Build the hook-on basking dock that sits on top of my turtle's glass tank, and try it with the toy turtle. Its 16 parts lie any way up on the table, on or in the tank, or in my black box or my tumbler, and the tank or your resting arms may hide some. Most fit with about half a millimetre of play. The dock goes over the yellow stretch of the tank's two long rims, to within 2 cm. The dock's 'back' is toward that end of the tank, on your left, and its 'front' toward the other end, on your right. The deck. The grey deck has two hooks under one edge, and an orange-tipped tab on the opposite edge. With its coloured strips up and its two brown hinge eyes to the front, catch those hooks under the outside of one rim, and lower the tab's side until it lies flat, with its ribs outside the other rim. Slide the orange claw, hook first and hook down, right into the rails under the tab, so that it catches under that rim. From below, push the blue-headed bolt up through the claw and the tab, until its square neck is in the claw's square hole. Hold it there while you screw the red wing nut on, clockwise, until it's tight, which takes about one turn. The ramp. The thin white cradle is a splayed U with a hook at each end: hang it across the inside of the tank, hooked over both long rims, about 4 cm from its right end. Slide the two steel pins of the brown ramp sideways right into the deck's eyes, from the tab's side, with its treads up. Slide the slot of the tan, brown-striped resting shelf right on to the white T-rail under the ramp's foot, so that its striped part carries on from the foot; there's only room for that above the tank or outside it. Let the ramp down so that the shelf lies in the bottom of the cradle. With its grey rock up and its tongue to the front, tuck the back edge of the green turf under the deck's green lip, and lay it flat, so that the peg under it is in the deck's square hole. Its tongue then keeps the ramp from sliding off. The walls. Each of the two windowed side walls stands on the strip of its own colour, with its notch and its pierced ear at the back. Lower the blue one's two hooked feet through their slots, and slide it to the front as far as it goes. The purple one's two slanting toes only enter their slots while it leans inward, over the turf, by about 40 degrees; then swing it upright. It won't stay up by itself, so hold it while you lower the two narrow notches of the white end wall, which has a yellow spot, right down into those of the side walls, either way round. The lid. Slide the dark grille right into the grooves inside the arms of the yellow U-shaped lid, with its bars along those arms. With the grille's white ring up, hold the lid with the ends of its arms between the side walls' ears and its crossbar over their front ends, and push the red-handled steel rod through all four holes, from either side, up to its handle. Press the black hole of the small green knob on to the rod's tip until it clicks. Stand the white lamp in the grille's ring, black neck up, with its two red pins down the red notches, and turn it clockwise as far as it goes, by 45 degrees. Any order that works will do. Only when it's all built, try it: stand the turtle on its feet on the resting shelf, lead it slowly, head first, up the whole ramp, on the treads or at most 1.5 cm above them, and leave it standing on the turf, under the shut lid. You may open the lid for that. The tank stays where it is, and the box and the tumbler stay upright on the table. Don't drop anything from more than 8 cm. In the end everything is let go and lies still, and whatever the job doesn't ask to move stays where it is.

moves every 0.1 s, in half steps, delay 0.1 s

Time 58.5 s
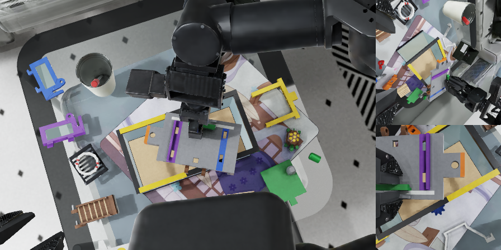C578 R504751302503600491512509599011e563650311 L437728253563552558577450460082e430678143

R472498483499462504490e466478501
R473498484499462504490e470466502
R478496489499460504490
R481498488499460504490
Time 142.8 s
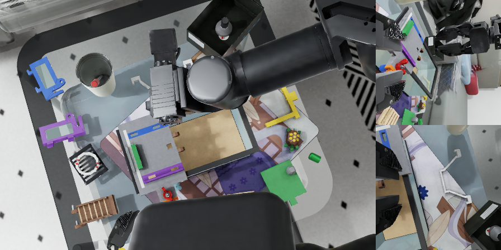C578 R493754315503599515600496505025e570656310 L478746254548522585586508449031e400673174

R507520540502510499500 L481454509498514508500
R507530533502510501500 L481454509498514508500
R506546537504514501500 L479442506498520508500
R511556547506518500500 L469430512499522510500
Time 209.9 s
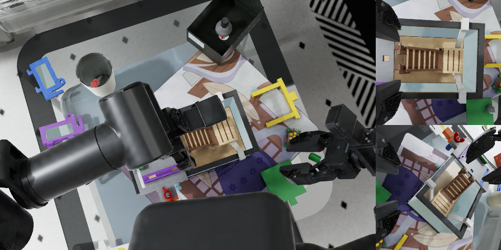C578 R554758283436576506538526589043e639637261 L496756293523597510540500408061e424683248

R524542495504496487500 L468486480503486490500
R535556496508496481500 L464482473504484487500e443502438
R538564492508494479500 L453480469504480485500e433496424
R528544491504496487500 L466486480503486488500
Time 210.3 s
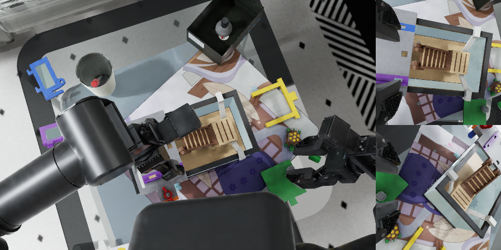C578 R560769283445583508538516591043e638642263 L488753288530594516550499414061e414684236

R525542493504498487500 L469486478501486488500
R535556496508496481500 L464482475504484487500
R538564490506494481500 L452482471504480487500e436466419
R527544493504496487500 L469488478503486490500e453464449
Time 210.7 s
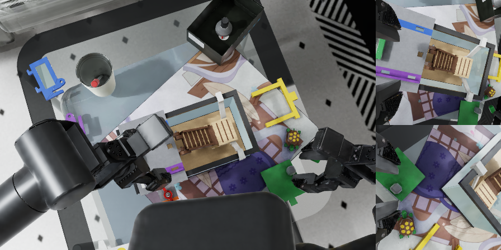C578 R565779282454588510536508593043e637646265 L482749283537590523559496420061e403681221

R514518496502498494500 L459486476503486488500
R502504499 L454478466505482483500
L446484465502480486500
L450482465501482484500
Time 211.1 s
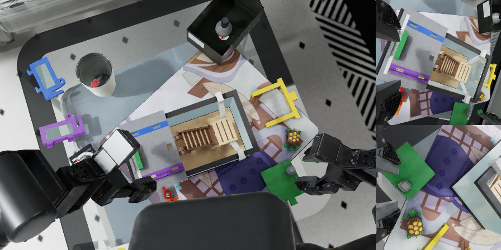C578 R567781281456589511536507593043e636649266 L473746278542585530568492427061e394671205

L446476463502480480500
L445482467502482486500
L448484464501484484500
L449478460500482477500
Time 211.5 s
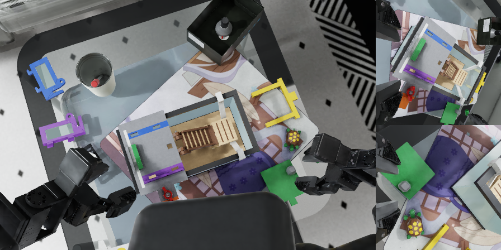C578 R567781281456589511536507593043e636649266 L465740272551577538574483435061e388654188

L446488463499482483500
L447490460497484482500
L445482459498482477500
L446488463499484483500
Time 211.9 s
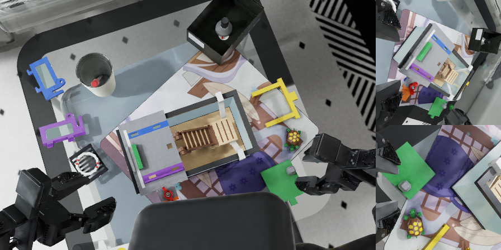C578 R567781281456589511536506593043e636649266 L454735266557568545578472444061e388637179

L447488461497484482500
L448482464498484479500
L447490466499484483500
L471496479498490491500e503474503
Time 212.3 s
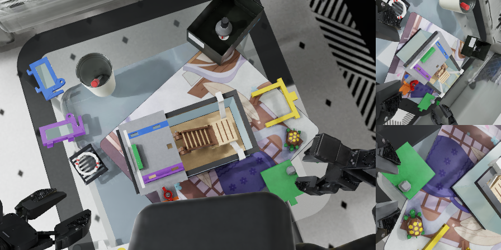C578 R567781281456589511536507593043e636649266 L445731259561560551578461452061e390626176

L476496483498492493500e503480505
L475490484501494490500
L472494483500492492500
L475498484498492493500
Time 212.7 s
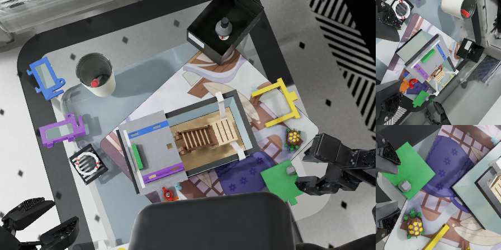C578 R567781281456589511536507593043e636649266 L441730256563556554578456456061e390623176

L481496488497494495500
L482496491499496496500
L484496491501496496500
L484498491499494496500
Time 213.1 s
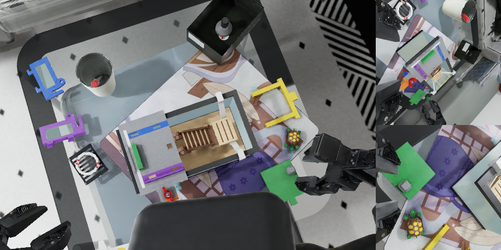C578 R567781281456589511536507593043e636649266 L438729254563553556577453458061e391621175

L486496490499496496500
L487498494
L492500498
L496500499
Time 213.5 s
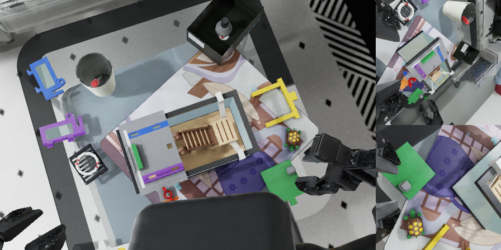C578 R567781281456589511536507593043e636650266 L437728253563552557577451459061e391621175

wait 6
R491518502
R482536505
R484534504
R493526502
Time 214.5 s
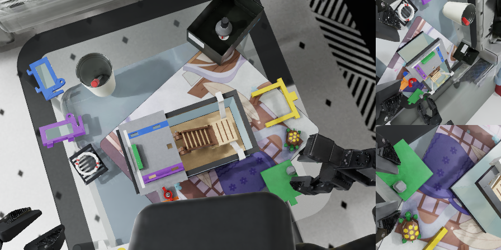C578 R564786282456589510535507593043e635654267 L436728253563552557577451460061e391620175

R495522503
R491520502
R496512501
hold
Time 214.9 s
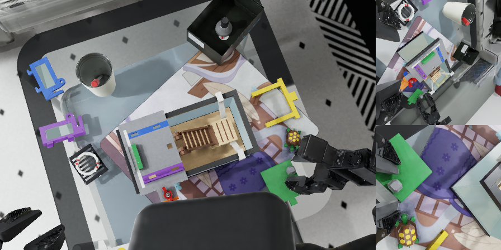C578 R562790282456589510535507593043e633657268 L436728253563552557577451460061e391620175

R502500501500502500460
R502500501500502500460
R500500500500502500467
R500500500500502500480
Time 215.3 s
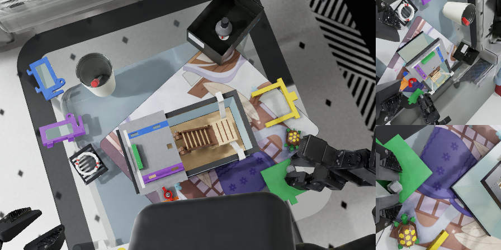C578 R563790282456589511536507593022e633658268 L436728253563552557577451460061e391620175

R500500500500500500479
R500500500500500500479
R500482500
R500464500
R497454503
